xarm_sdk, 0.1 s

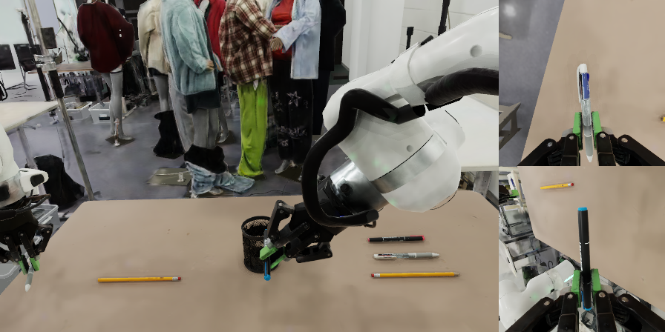R 348 -49 152, -1 74 -67, 0 -67 -74, 10. L 441 470 61, 0 0 -100, 42 -91 0, 10. Camera -140 -56 555, 90 6 -43, 4 -100 -6
right.set_servo_cartesian([348.1, -48.7, 151.7, -132.0, 0.4, 0.4])
right.set_gripper_position(108)
left.set_servo_cartesian([440.7, 470.0, 60.6, 180.0, -0.1, 24.6])
left.set_gripper_position(108)

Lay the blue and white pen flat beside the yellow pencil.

right.set_servo_cartesian([348.2, -48.9, 151.3, -132.0, 0.5, 0.4])
right.set_gripper_position(0)
left.set_servo_cartesian([447.4, 450.5, 61.0, 180.0, -0.2, 29.1])
left.set_gripper_position(3)
